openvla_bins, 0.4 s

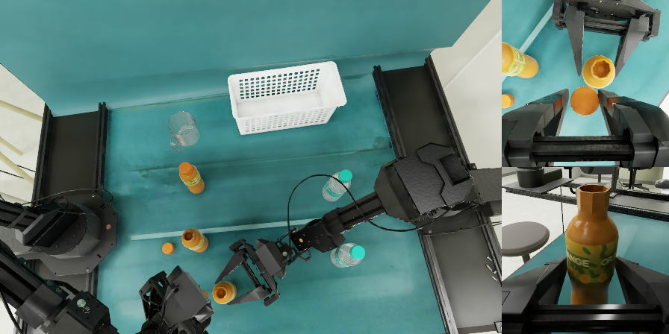R -57 281 702, -83 55 -10, -55 -78 29, 42. L -98 256 613, 42 -4 91, 67 69 -28, 27. Camera 844, -2 -34 -94

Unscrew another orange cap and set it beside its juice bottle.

128 128 128 128 128 128 0 111 143 163 128 139 161 0
